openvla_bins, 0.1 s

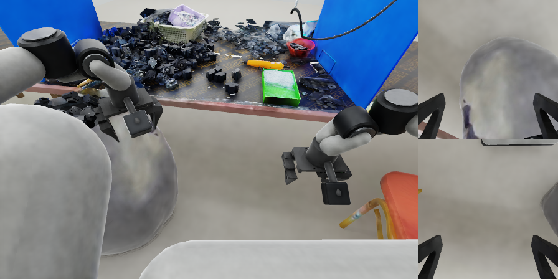R 245 103 524, 1 69 73, -100 0 1, 90. L -182 -22 512, -1 69 72, -86 36 -36, 89. Base. Camera 537, 1 -69 -72

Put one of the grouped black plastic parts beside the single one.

128 128 128 128 128 128 254 128 128 128 128 128 128 253 129 128 127
